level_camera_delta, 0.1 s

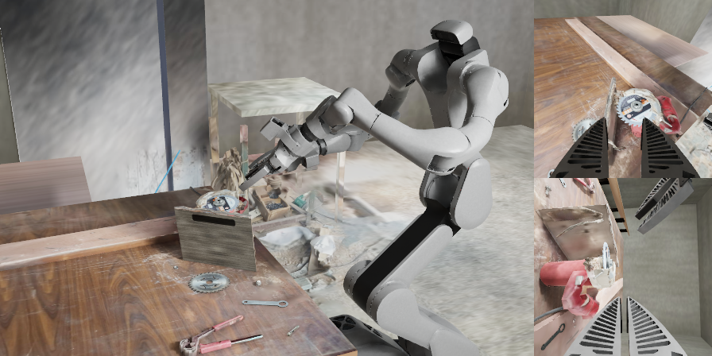R -44 650 1868, -86 14 -49, -12 -99 -7, 9. L -58 619 1667, -70 67 25, 24 -11 97, 58. Base. Camera 903, 0 34 94, 100 0 0

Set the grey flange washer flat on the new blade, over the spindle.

done
